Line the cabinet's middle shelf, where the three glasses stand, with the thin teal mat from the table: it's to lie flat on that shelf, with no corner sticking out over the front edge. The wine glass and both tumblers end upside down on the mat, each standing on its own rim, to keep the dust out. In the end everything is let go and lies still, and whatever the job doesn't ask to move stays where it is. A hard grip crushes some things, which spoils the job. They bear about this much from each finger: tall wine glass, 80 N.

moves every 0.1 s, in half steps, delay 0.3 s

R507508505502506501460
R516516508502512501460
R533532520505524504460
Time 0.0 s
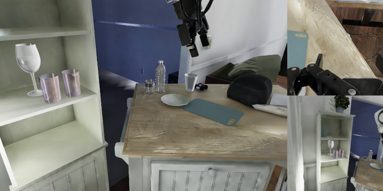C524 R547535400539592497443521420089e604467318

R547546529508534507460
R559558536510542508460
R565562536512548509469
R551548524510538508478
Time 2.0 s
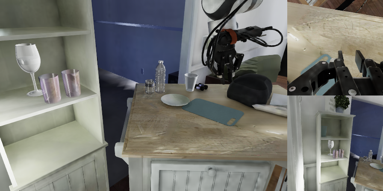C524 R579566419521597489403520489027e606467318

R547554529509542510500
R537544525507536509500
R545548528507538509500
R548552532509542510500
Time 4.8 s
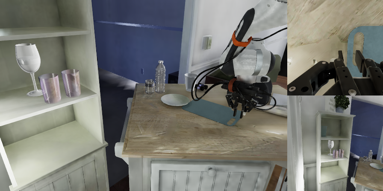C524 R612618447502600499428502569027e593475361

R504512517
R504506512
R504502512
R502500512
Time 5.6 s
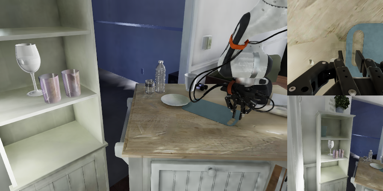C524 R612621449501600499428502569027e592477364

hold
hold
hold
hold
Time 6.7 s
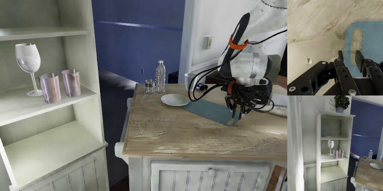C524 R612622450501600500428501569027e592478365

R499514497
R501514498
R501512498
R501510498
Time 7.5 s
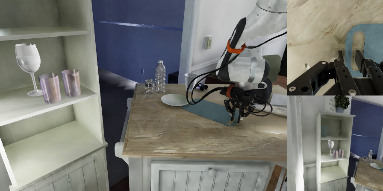C524 R612626450501600500428501569027e591479368

R500510500
R502510501
R502510501
R502514501
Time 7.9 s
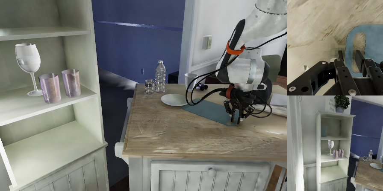C524 R612627449501600500428501569027e591480369

R500516500
R501520498
R500500500
R500500500500500500500
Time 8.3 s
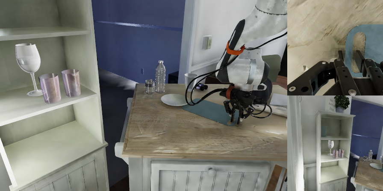C524 R612627450500600500428500569027e591480369

hold
hold
R500500500500500500473
R500500500500500500473
R501500498500500500475
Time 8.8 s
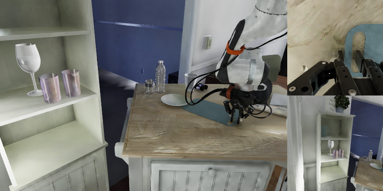C524 R612627450500600500428500569027e591480369

R501502498500500500485
R501502498500500500486
R501502498500500500486
R501500498500500500486
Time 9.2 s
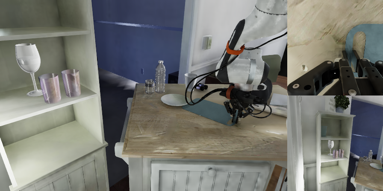C524 R612627450500600501428500569014e591480369

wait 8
R510492485
R518484471
R533478444500498500490
R543472423500496500490
R542470420500494500490
R510466416500486500490
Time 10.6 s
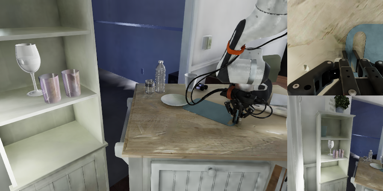C524 R613627449500600501428500569014e592480368

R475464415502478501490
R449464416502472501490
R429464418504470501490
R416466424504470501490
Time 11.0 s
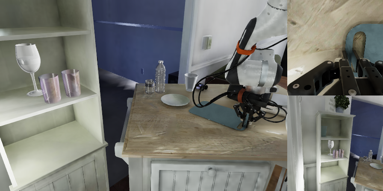C524 R619627439501600499426501567014e595477363

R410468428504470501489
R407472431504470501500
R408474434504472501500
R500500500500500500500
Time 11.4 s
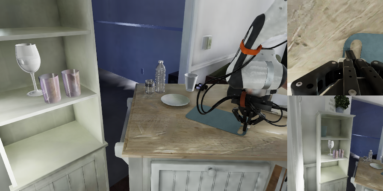C524 R611625428501600499417501555002e596472354

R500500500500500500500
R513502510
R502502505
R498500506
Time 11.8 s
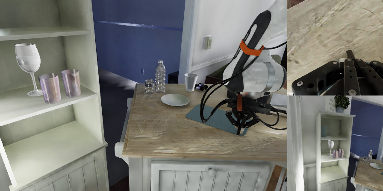C524 R602623421500600499411501546000e597470347

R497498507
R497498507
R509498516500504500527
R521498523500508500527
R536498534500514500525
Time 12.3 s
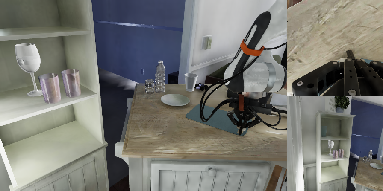C524 R603624421500600499412501547000e597470348

R542498536500516500516
R542500534498516499507
R532502523498512499500
R528502517496512500500
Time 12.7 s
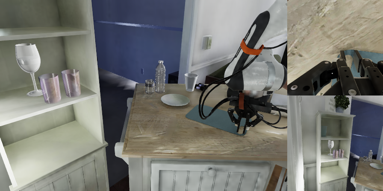C524 R606623425500600500413500550024e596471350

R525502512496510500500
R523500511497510503500
R522498511497510503500
R520498508495510502500
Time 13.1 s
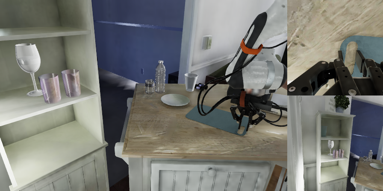C524 R611623429501600501416500555028e596472353

R519498507495508502500
R519498507495508502500
R513498505495506502500
R508500501495506502500
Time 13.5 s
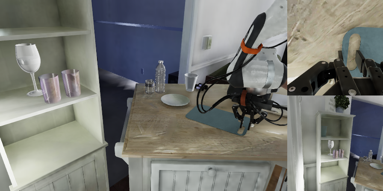C524 R614623431501600502419500558028e596472355

R505500498495504502500
R504500495497504503500
R502498494
R502498494
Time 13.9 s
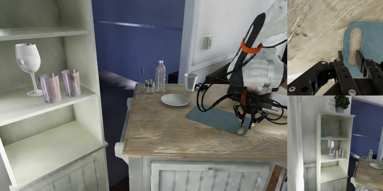C524 R615623433502600502420500560028e596473356

R501498496
hold
hold
hold
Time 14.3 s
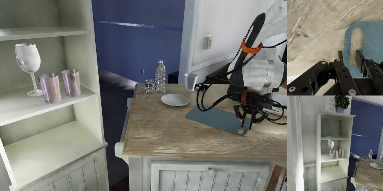C524 R616623432501600501421500561028e596473356

R496498499
hold
hold
hold
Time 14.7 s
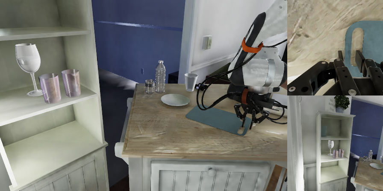C524 R616623432500600500421500561028e596473356

hold
R499504497
R498510495
R496512494
R498516493
R500520494
R502522494
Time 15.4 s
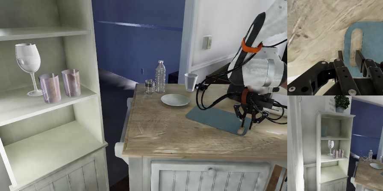C524 R615623432500600500421500561028e596473356

R503522497
R504522500
R506522502
R507522505
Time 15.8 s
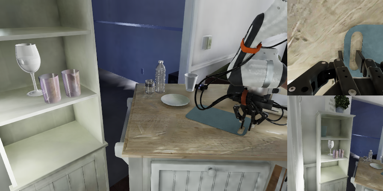C524 R615625431499600499421500561028e596473357

R507520505
R507520505
R509520506
R509520506
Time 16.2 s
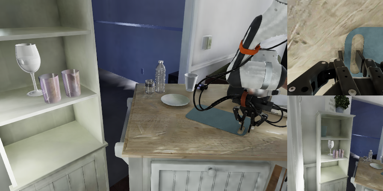C524 R614626431499600499421500561028e595474358

R509520506
R500500500500500500500
hold
hold
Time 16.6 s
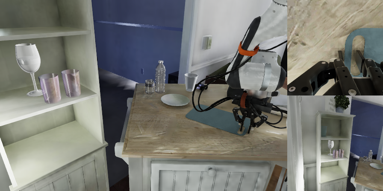C524 R614627430498600499421500561028e595474359

hold
R500502500
R500504500
R500504500500500500473
R500504500500500500473
R500504500500500500475
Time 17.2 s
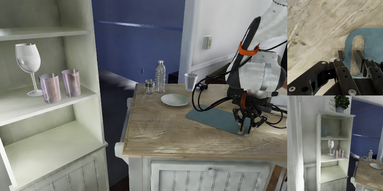C524 R614627430498600499421499561028e595474359

R501500498500500500485
R501500498500500500486
R501500498500500500486
R501500498500500500486
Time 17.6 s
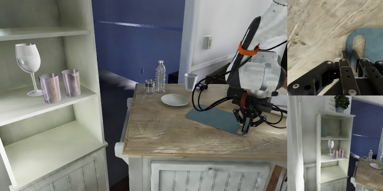C524 R614627431498600499421499561014e595474359

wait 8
R496494494
R493488491
R481486482
R470482473500496500490
R454482458501490498490
R441484447501484498490
R435486436503478499490
R434486429504474500490
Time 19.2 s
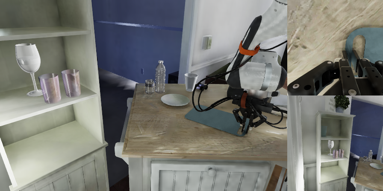C524 R613627428498600498420499559014e595473357

R431488430504472500490
R428488431507470498490
R421488439507470498490
R417488444509470499490
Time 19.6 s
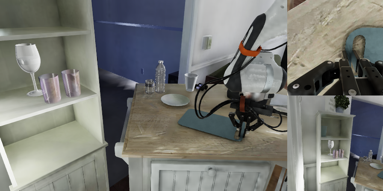C524 R604626419498600495413501549014e596471351

R412488450508472501490
R410488456508472501490
R407490463508474501490
R406490467508476501490
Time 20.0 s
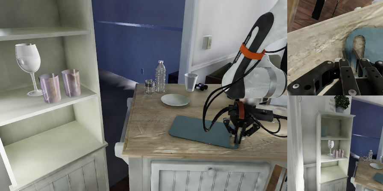C524 R594626409499600494406501534014e597469344

R408492472508478501490
R415492475508480501490
R431492484508484501490
R441492487508488501490
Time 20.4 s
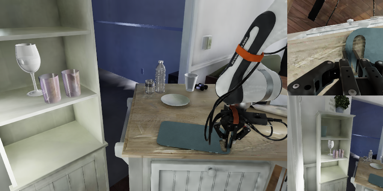C524 R582626402499600494402500519014e596468339

R448494490508490501490
R454494492508492501490
R458494492506494500490
R464494494506496500490
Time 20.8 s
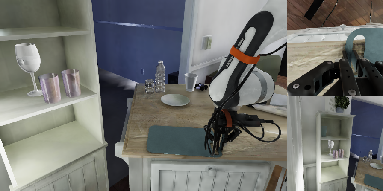C524 R572626398500600495400500509014e594468338

R469494496506498500490
R473496498506500500490
R474498496506500502490
R472500495506500502490
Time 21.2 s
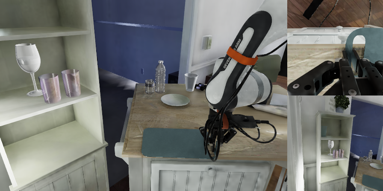C524 R568626396500600495400500504014e593468337

R472502495506500502490
R475502497506502502490
R480500501506502502490
R482500502506504502490
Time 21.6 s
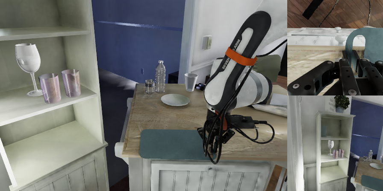C524 R566626395500600495400500502014e593468337

R483500504506504502490
R483500504506504502490
R487500501506504502490
R491502501
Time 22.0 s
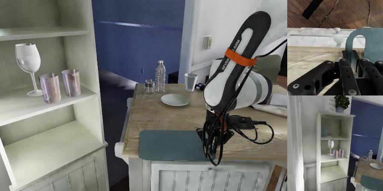C524 R565626395500600495400500502014e593468337

hold
hold
hold
hold
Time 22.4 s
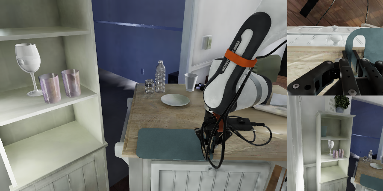C524 R563626395499600498400499503014e593468337

R502500501500500500514
R502500501498500499510
R502498501498500499510
R501496498
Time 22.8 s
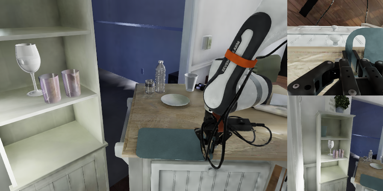C524 R563626395499600498400499504014e592468337

R501496498
R501494498
R501474498
R501454498
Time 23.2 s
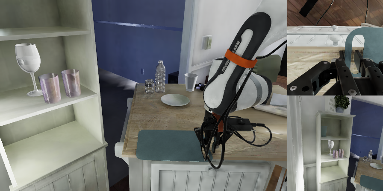C524 R563626395499600498400499504024e593467336

R487422501501490496540
R476396508504480495540
R459402512509466493540
R450418512514456493540
R444444510514450491540
R439462508511446489533
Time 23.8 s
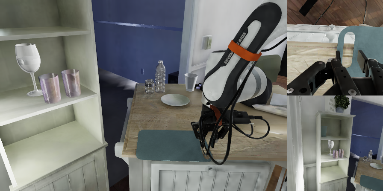C524 R559618396499600499400499498039e596467330

R437472512511442487524
R436474516510442487515
R436476520510442485506
R433480523510442485500
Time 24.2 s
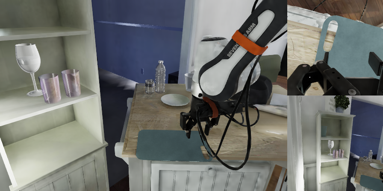C524 R548610397500600507403502476075e599466323

R433482523510440485500
R432482525511440483500
R431484527511440483500
R431484527512442481500
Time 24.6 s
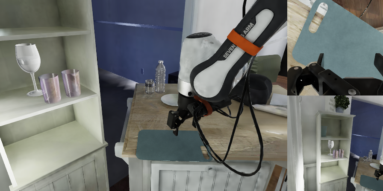C524 R537606398501599514413508451086e597466323

R431484529512442481500
R431484529513442479500
R433482529511442477500
R434482530512442475500
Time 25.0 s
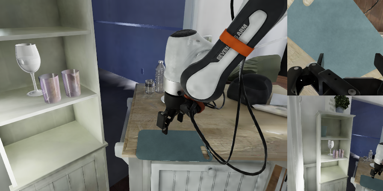C524 R526603400501598521430516430086e593467326

R434482530510444474500
R434482532511444472500
R434484532511444472500
R433484534514444471500
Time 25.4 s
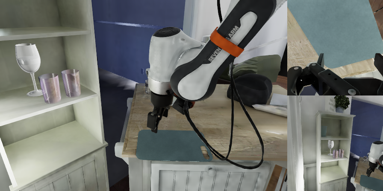C524 R514600401500596528453525415086e589467329

R433482534514446471500
R433482534514446469500
R434480532515448467500
R432478531517448468500
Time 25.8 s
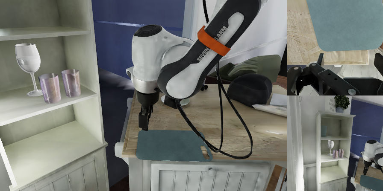C524 R503598403501594533479533408086e584468333

R431476529520450467500
R431474529522450466500
R430472526523452464494
R428470523525452465494
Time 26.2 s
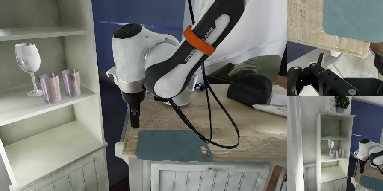C524 R492595404503592540507540409086e579469336

R428468523527454463495
R429466521527456463500
R430464520530458462500
R428462519532460463500
